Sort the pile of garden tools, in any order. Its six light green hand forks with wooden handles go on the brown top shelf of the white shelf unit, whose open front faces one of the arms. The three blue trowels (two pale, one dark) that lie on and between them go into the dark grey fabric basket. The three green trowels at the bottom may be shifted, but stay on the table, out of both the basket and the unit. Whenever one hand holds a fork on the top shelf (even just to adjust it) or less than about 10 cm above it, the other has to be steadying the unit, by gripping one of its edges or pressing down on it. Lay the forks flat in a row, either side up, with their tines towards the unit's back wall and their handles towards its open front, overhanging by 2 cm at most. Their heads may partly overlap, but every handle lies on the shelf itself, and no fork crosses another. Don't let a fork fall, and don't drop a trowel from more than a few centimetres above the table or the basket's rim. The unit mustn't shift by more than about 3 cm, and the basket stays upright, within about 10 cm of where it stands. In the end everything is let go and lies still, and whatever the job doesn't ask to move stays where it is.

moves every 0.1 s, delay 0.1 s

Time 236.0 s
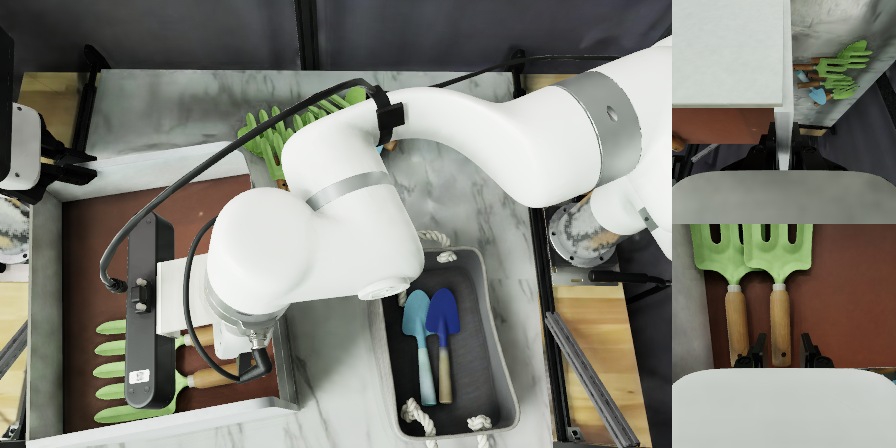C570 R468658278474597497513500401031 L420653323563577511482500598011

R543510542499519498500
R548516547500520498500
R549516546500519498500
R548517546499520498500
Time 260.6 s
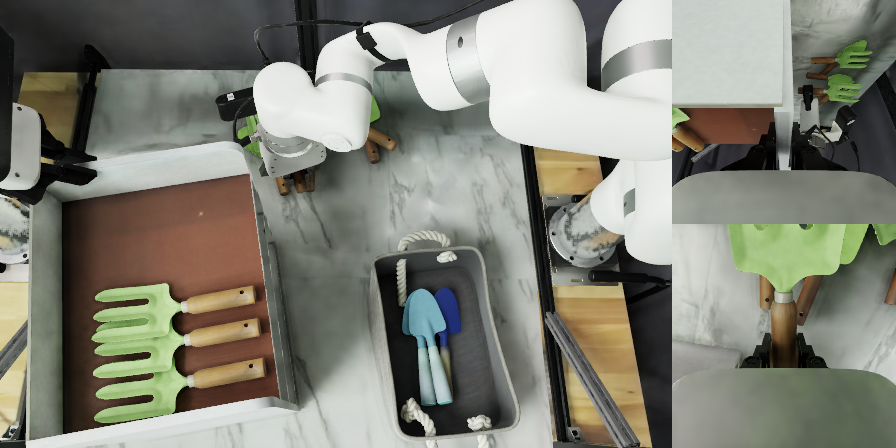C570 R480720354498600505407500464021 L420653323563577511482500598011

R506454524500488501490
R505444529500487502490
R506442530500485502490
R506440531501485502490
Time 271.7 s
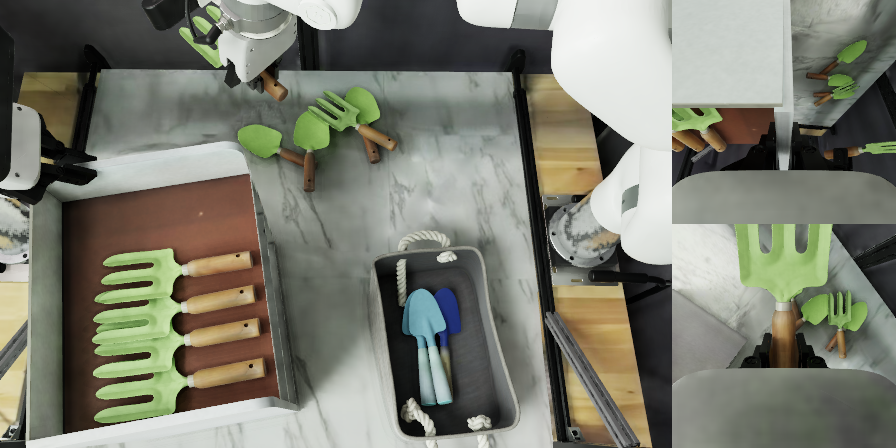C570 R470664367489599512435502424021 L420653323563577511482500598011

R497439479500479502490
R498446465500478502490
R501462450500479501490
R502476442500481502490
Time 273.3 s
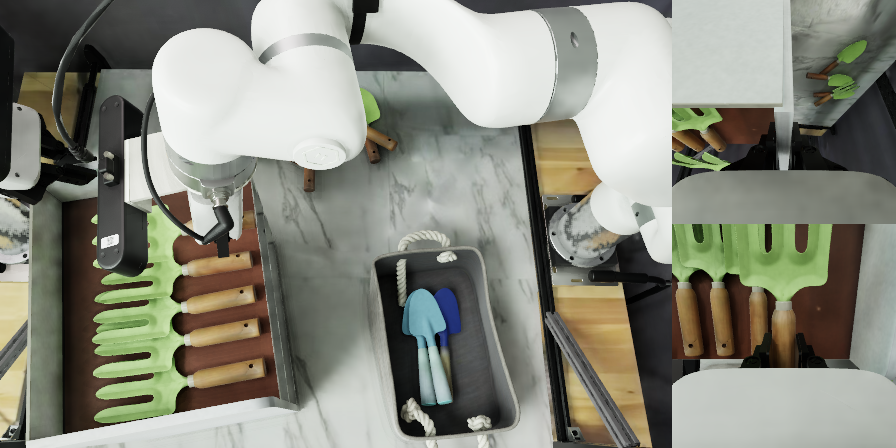C570 R461655306483599497518500402021 L420653323563577511482500598011

R492522501
R495518500
R498514500
R499512500
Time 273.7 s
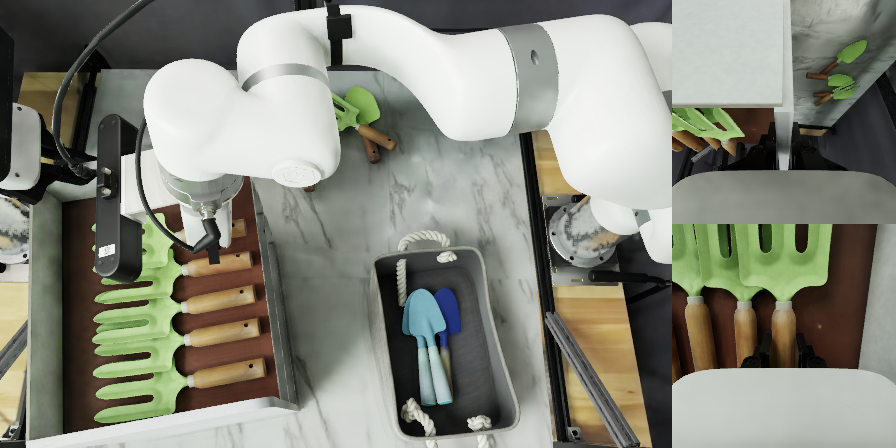C570 R458664306484599497518500402021 L420653323563577511482500598011

R500506500500500499514
R501502500500500500511
R500500500500500500509
hold
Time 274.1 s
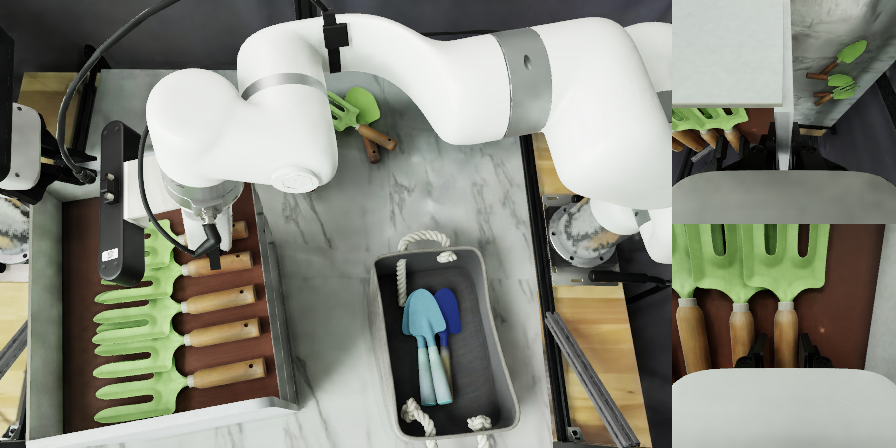C570 R458666306484599497518500402031 L420653323563577511482500598011

hold
hold
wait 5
R500489500
R501478501
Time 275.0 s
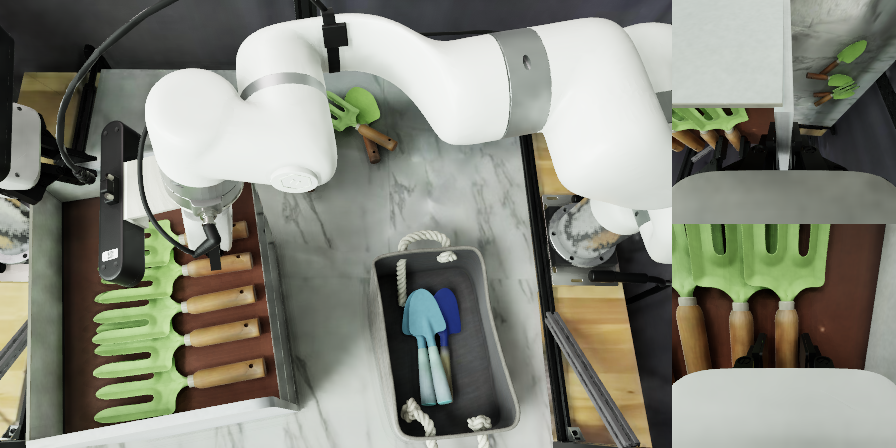C570 R458666306485599497518500402031 L420653323563577511482500598011

R510468505500502501500
R521466509500504501500
R537474517500507501500
R549486523500509500500
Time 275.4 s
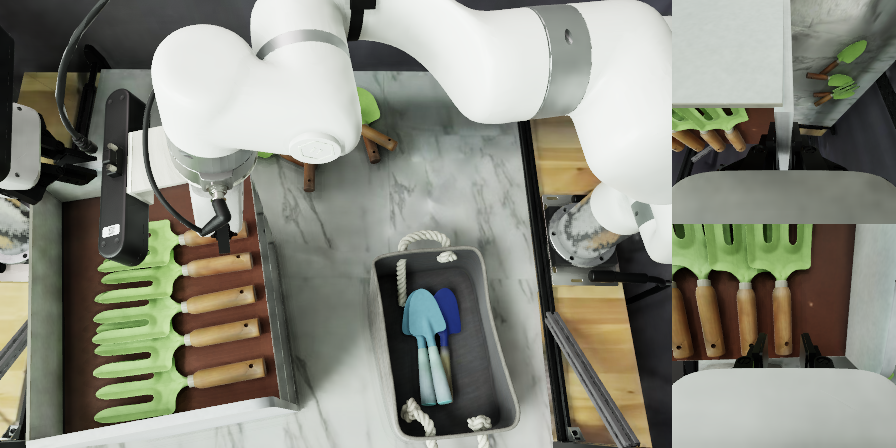C570 R465654309484599498513500401031 L420653323563577511482500598011

R552505530500511498511
R549520534500512498511
R542537536500511498507
R535544536500511498500
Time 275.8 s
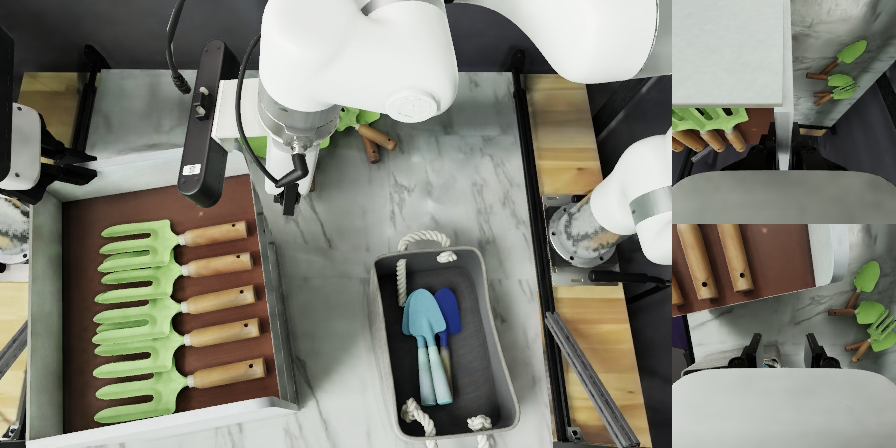C570 R484657322484599500497500400041 L420653323563577511482500598011

R534549537500511497500
R533547536500511498500
R533547536500511498500
R533547536499511498500
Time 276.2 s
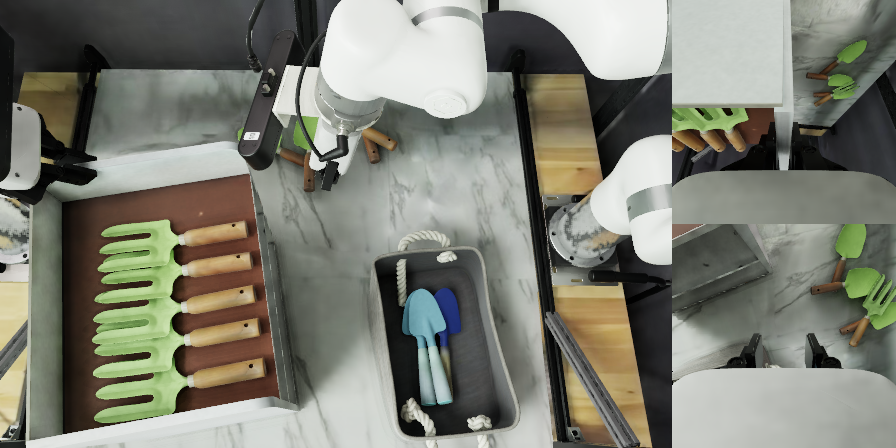C570 R496675337485599502480500402041 L420653323563577511482500598011

R533547536499512498500
R533547535500513497500
R533547535500512497500
R532546535500510498500
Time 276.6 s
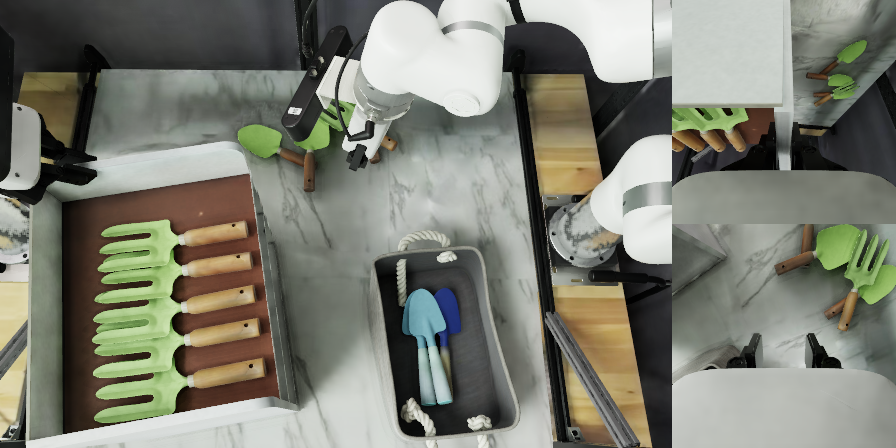C570 R508694353488599504463499407041 L420653323563577511482500598011

R533546535499509498500
R534546534499509498500
R532543532500510498500
R529540529499509498500
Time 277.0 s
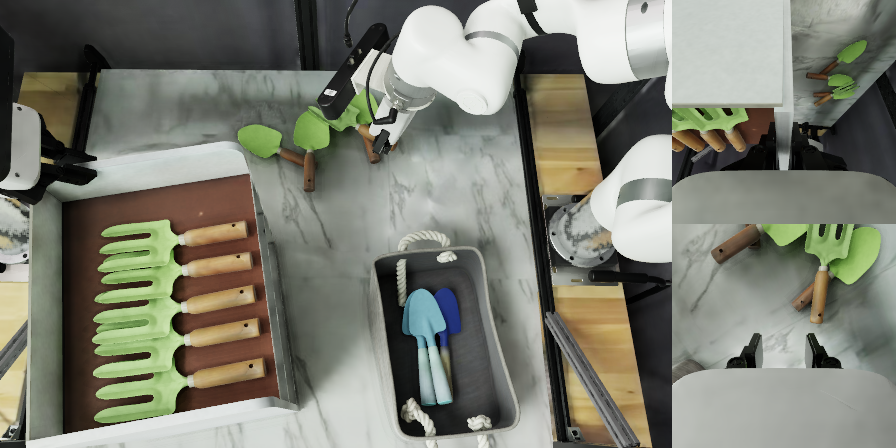C570 R520712369489599506450500413041 L420653323563577511482500598011

R521530520499506498500
R516521513500505498500
R507510507
R503504501
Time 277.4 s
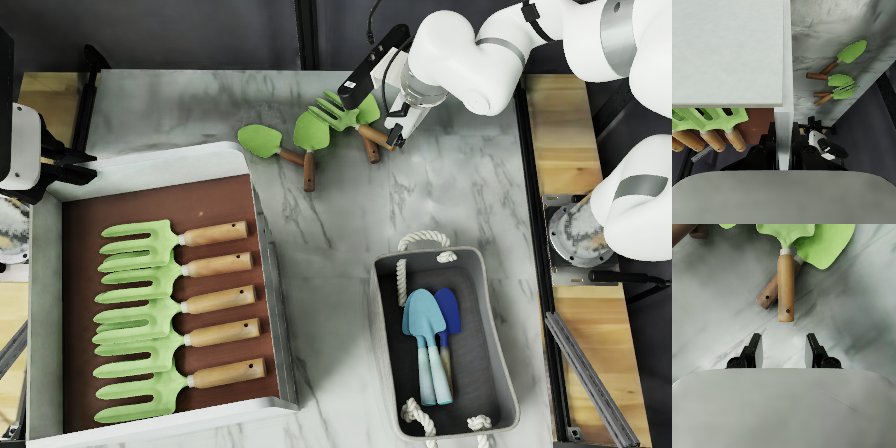C570 R528723377491599506443500418041 L420653323563577511482500598011

hold
hold
R494505505
R487510509
R480517514
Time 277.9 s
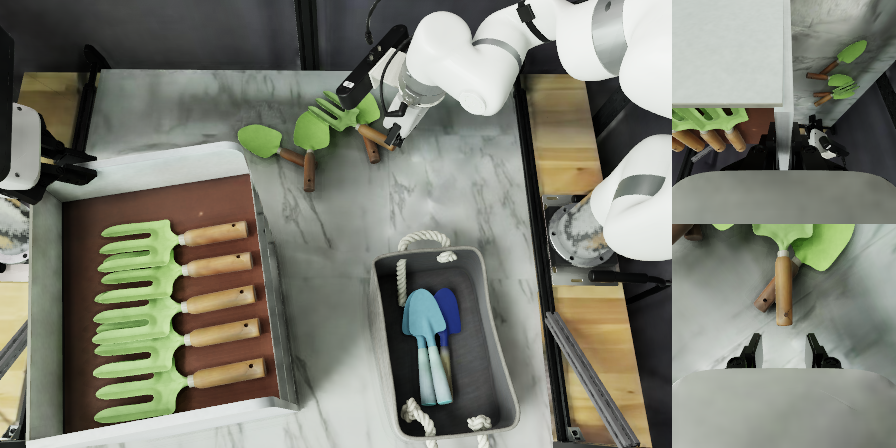C570 R526725378491599507443500418041 L420653323563577511482500598011

R475521519
R484525513
R492526506
R498523502
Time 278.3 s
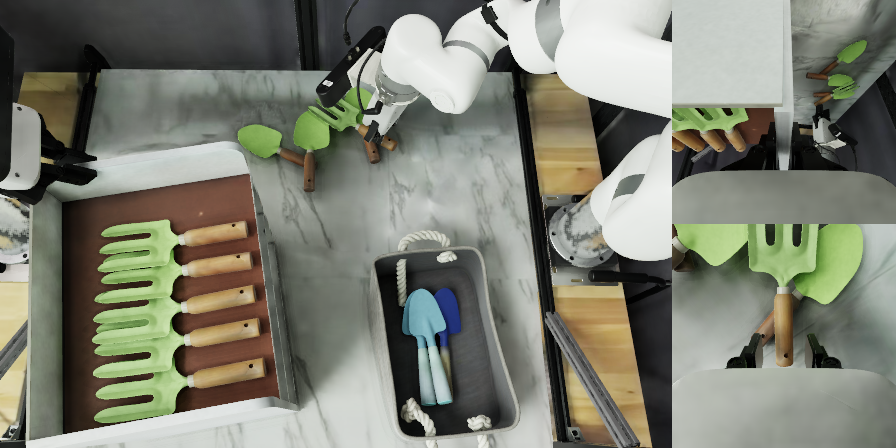C570 R518734384491599507443500418041 L420653323563577511482500598011

R500518500
R501514500
R501512500
R501507499499500500460
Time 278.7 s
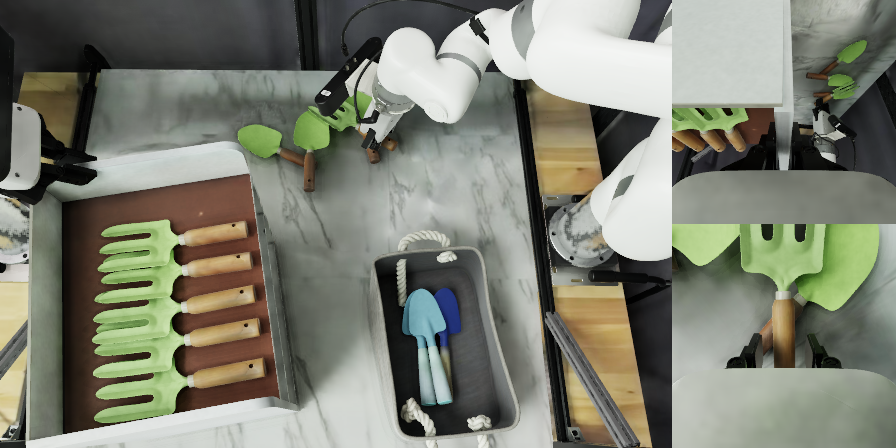C570 R518741384491599507443500418041 L420653323563577511482500598011

R501503499499500500460
R500501500500500500472
R501501500500500500480
R501500500500500500480
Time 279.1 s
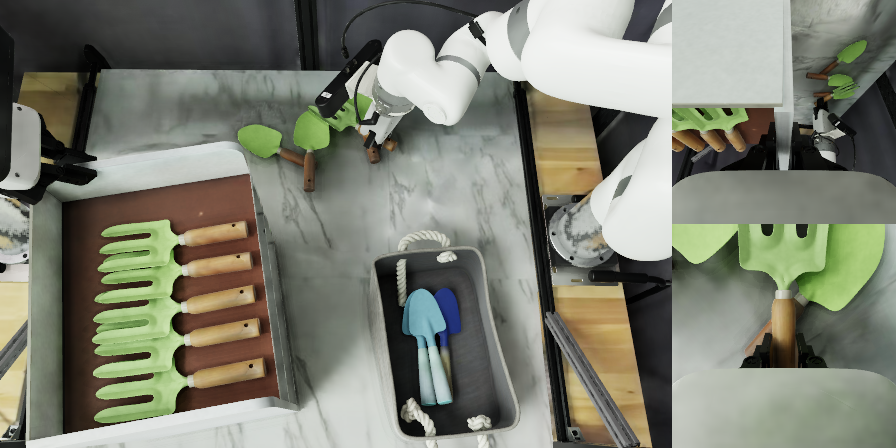C570 R518742384491599506443500418021 L420653323563577511482500598011

R501500500500500500480
R501490500
R501480500
R499470500
R500466499
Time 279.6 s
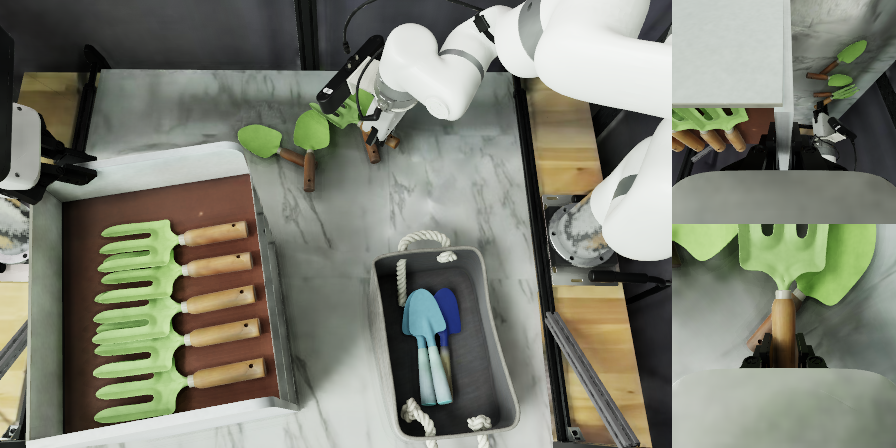C570 R519737383492600505443500418021 L420653323563577511482500598011

R503460497
R507457495
R505466496
R503476497
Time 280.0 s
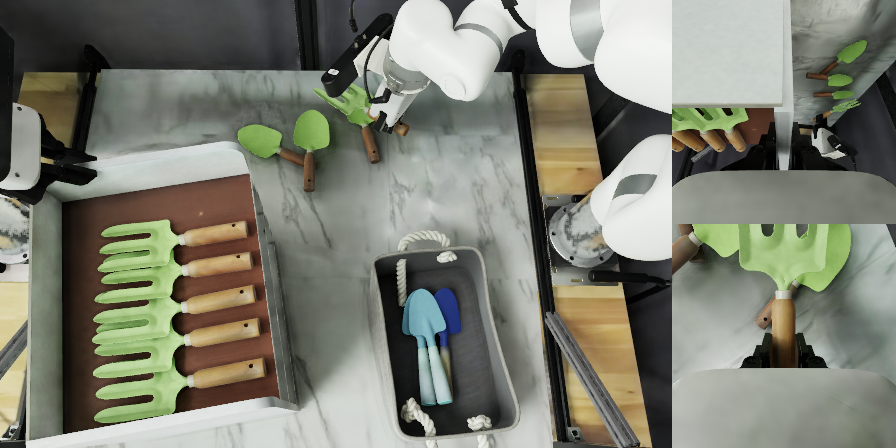C570 R522721382492600506443500418021 L420653323563577511482500598011

R502488498
R499496499
hold
hold
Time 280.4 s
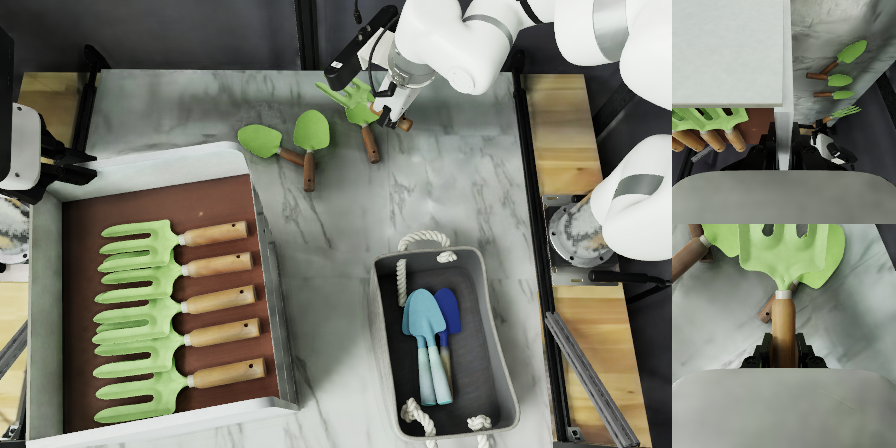C570 R522717381491599506443500418021 L420653323563577511482500598011

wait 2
R497492497500498500490
R495485494500497500490
R489468488501495502490
R485456481501493502490
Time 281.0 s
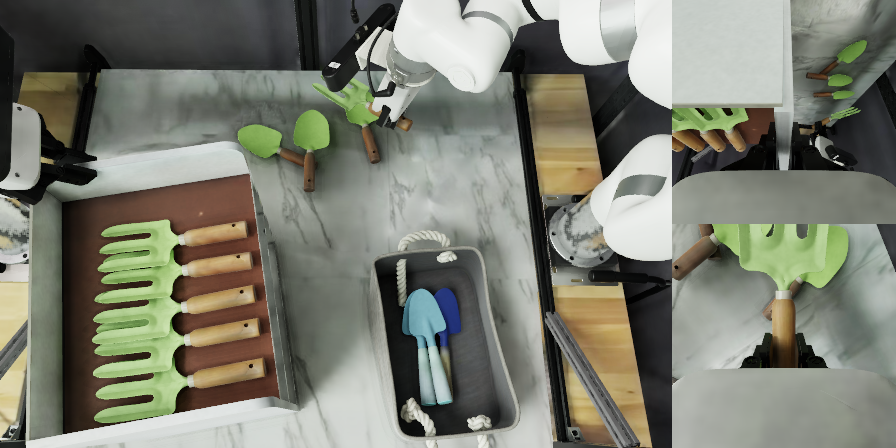C570 R521713378492600505446500416021 L420653323563577511482500598011

R480445478501491504490
R479441476501490504490
R479439475501490504490
R478438475501490504490
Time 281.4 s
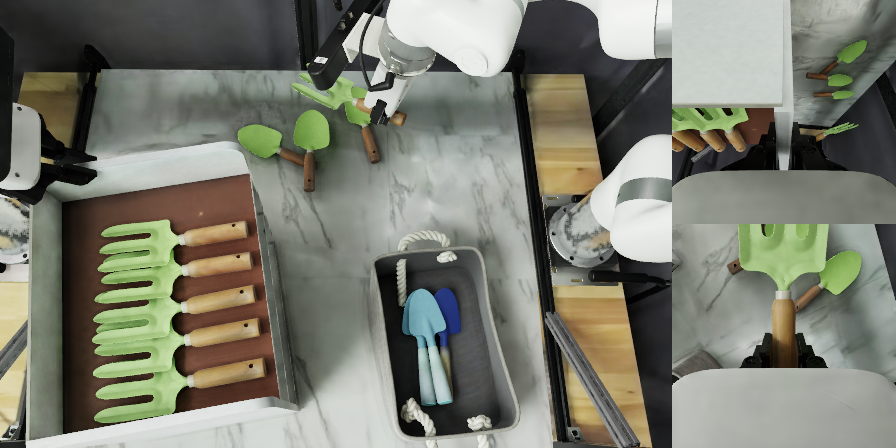C570 R515691368488599504457499410021 L420653323563577511482500598011

R478438475501490503490
R478438474501489504490
R478439474501490504490
R479439475501490503490
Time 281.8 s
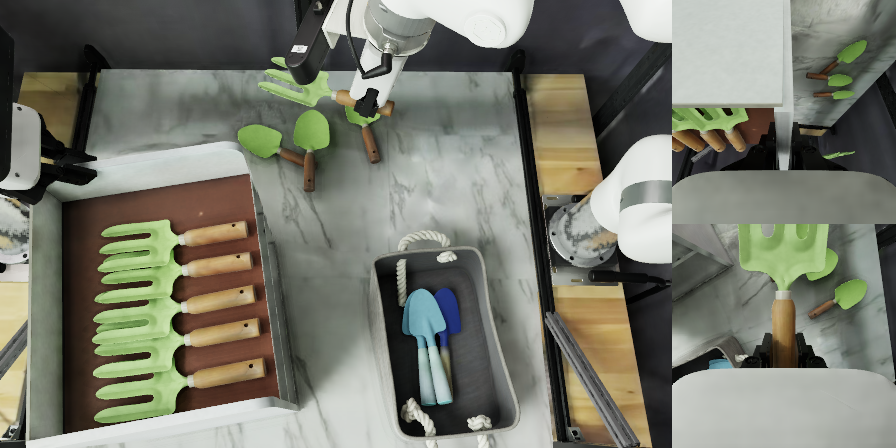C570 R507666357485599503472498404021 L420653323563577511482500598011

R477441473501489504490
R476442470501488504490
R472454461501487504490
R466464454500487505490
